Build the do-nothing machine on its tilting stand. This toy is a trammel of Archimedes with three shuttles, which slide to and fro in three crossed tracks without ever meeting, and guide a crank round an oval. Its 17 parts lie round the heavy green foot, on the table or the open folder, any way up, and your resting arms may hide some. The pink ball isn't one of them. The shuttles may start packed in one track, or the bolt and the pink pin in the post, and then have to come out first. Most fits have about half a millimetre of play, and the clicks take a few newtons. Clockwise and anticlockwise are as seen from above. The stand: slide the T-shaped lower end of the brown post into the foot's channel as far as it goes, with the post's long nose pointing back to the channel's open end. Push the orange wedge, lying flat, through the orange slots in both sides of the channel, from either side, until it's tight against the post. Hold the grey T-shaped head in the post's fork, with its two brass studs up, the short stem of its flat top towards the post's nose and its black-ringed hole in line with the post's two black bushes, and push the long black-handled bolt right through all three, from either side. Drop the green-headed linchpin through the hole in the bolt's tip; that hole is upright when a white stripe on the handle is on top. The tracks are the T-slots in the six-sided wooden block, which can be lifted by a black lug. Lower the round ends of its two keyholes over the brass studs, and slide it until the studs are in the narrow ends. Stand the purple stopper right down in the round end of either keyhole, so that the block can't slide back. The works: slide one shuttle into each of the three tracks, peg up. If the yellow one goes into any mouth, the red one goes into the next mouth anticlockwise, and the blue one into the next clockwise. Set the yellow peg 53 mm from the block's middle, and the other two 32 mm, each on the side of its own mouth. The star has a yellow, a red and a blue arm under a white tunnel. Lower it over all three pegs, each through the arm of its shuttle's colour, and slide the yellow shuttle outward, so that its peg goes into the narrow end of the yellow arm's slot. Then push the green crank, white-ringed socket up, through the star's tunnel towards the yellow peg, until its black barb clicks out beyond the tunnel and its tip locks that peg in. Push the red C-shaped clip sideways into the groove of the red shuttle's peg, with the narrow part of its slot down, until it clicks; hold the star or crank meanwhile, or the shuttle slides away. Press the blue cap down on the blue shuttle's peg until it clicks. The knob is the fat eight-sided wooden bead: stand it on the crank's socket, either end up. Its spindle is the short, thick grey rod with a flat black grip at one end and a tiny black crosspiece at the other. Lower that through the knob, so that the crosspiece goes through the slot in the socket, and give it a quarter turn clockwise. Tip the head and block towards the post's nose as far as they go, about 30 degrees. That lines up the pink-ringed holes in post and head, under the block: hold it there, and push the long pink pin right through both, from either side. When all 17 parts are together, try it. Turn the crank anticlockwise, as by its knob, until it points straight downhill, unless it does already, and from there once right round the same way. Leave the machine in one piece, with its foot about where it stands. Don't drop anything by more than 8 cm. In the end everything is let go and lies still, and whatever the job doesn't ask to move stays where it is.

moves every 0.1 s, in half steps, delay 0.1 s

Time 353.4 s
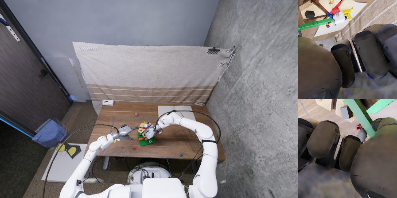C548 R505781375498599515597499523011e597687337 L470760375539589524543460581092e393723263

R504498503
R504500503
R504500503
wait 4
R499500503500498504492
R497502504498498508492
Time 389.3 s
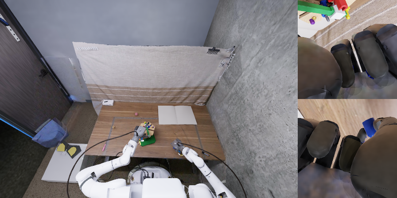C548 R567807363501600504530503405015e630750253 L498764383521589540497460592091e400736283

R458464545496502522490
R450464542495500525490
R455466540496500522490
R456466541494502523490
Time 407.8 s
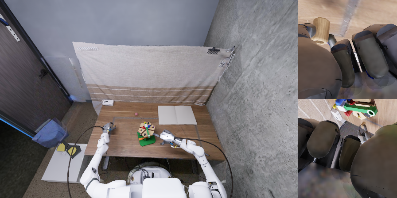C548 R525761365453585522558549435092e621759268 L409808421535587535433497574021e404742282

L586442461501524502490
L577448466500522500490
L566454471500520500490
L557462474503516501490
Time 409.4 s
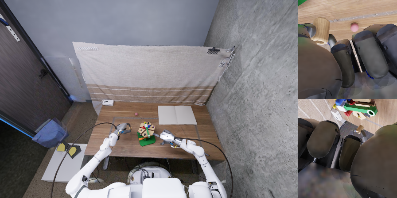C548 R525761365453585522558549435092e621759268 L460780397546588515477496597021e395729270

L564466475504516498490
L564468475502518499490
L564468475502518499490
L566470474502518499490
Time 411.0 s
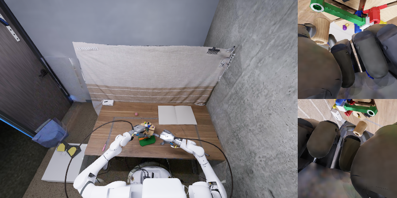C548 R525761365453585522558549435092e621759268 L503767377549587496518494598021e400738278

L516504496
L509506500
L504510503
L501514502
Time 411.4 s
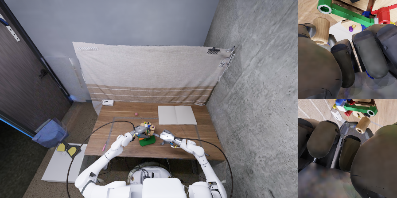C548 R525761365453585522558549435092e621759268 L505768376549587495520494598021e401739279

L501516502
L503516501
L503512501
L503504501
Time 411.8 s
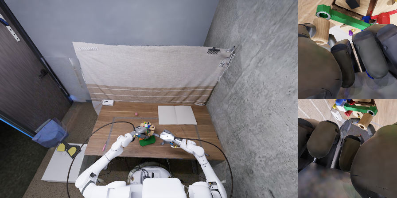C548 R525761365453585522558549435092e621759268 L505771376549587495520494598021e401740278

hold
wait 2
L499502503
L499506503
L498510501502500499490
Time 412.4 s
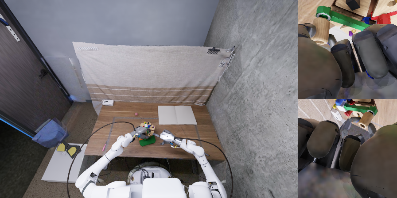C548 R525761365453585522558549435092e621759268 L505772377549587496520494598021e401740278

L498512501
L498508501
hold
hold
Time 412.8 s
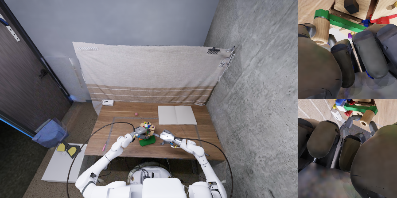C548 R525761365453585522558549435092e621759268 L504773377549587496520493598021e401740278

hold
L500500500499500498521
L500500500499500498521
L500500500500500500516
hold
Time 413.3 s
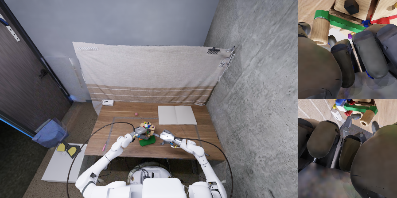C548 R525761365453585522558549435092e621759268 L504773377550587496520493598036e401740278

hold
hold
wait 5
R527512495495508496465 L491480500
R553524492494518492465 L483462502
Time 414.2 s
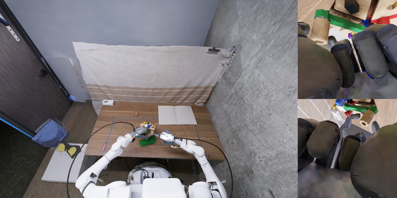C548 R527761365454586522558548434073e621758266 L504772377550587495520493598036e401740278

R545522492494514494486 L484468504
R545526487494514494500 L483474502
R558530490494520492500 L481472499502500499500
R560530489491520491500 L481470499
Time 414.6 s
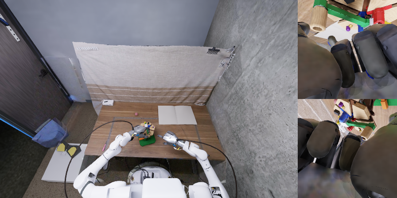C548 R538766364462589524552542426057e622757258 L501766377550586496520493598036e399736277

R560530486492520493500 L480480492509504500540
R564530489494522492500 L479488486514508501540
R561530488494522492500 L476498485513506502536
R560530486492520493500 L474502482516508500519
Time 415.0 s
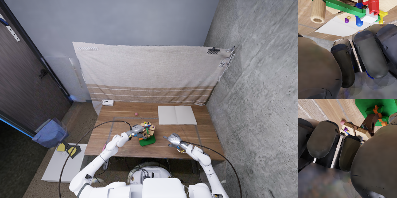C548 R550772362471592525543536417057e622756248 L498762375550587502524484596084e396732273

R565532486491522491500 L472504477521510500509e493494456
R563530487493522490500 L471510475519510501500e499506455
R560528486494520492500 L472508477518510500500
R563530487492522493500 L472506477521510500500
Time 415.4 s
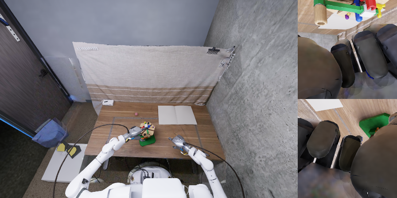C548 R562777360480595524533529410057e621755240 L494761370551585511532470590091e395731266

R561530488492522493500 L472508477521508500500
R560528486492520493500 L473508476519510501500e506520465
R563530487494522492500 L472506477520510499500e509526466
R562528489494522492500 L472502481519508497500
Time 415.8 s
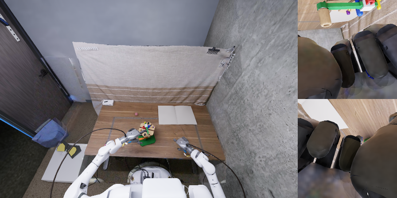C548 R575783358490597522521523405057e619755233 L489762365552583520539456581091e395732260

R559530487492520493500 L475504484515506499500
R564530489494522492500 L480504484516508500500
R561528488494520492500 L483502484515508499500
R560530486492520493500 L486502491506502499500
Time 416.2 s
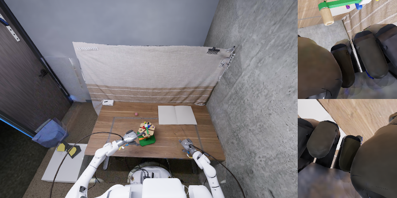C548 R587788356499598518509518402057e616755229 L486762362554580527543447573091e396734256

R564532489494522492500e478510484 L493502499
R562530489494522492500e476510488
R560530489493522495500
R562530489493522495500
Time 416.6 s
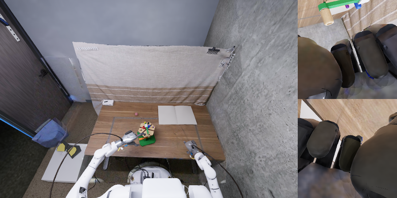C548 R600794355507599513495513401057e613756226 L485762362554580527543447573091e396734255

R557530488494520494500
R557530488494520492500
R559534487492522493500
R558530490492522493500
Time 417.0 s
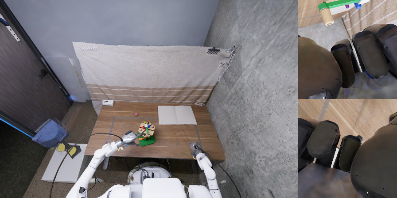C548 R613800352515599507481510402057e611757226 L485762362554580527543447573091e396734255

R556530491494520494500
R559530491494520492500
R556530491494520492500
R555528493494520494500e483518516
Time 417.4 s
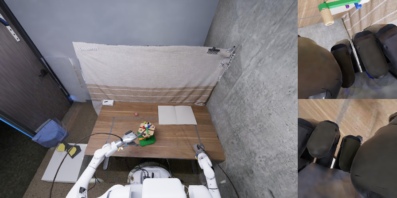C548 R626805350522597500468507405057e610758227 L485762362554580527543447573091e396734255

R551528493495520496500e482518517
R546526493495518496500
R532518496496512497500
R526516498496510497500
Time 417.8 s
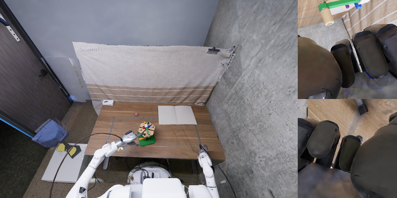C548 R636810349526596494458505409057e608761230 L485762362554580527543447573091e396734255

R524514498498510496500
R517512498499508498500
R512510498497506499500
R512510498
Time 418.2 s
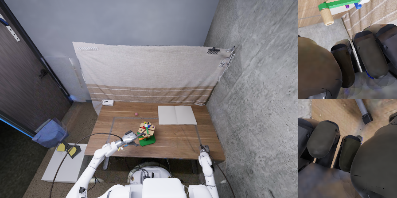C548 R640812348527596491453505412057e607762231 L485762362554580527543447573091e396734255

R513508500499504498500
R513506500499506498500
R511506499
R506506499500504500500
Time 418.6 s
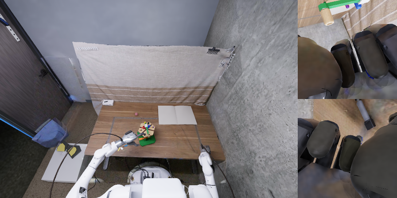C548 R643813348528595489450504413057e607762232 L485762362554580527543447573092e396734255

R504502500
hold
hold
hold
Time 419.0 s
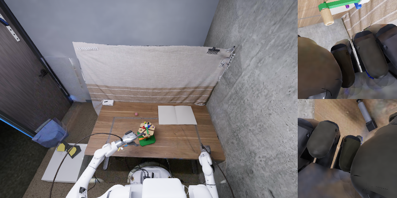C548 R643813348528595489449505414057e607762233 L485762362554580527543447573092e396734255

R499504498
hold
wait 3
R505514518500500500477
R511530533500500500477
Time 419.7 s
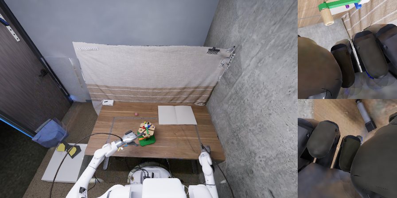C548 R644815349528595488449504414045e607763234 L485762362554580527543447573092e396734255

R513534541500498500491
R514530538
R512520527
R509518518
